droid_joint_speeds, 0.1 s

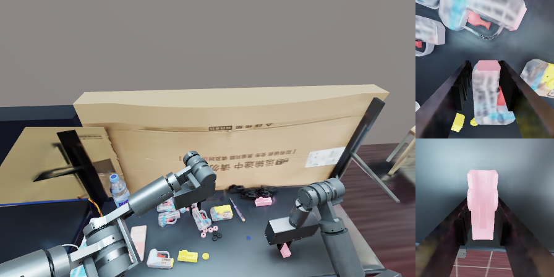R joints 116 -82 -95 -101 3 129 8, 406 -288 34, 1 0 -100, 20 -98 0, 23. L joints 36 109 -49 -43 -19 102 -83, 539 51 56, 0 0 -100, 42 -91 0, 30. Torso joints 34. Base. Camera 57 1 806, 80 0 -61, 0 -100 1

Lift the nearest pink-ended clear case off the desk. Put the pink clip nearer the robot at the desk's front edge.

[0.00, 0.00, 0.00, -0.01, 0.00, 0.01, 0.00, 0.80, 0.00, 0.00, 0.00, 0.00, 0.00, 0.00, 0.00, 0.72, 0.000, 0.000, 0.000, 0.00]
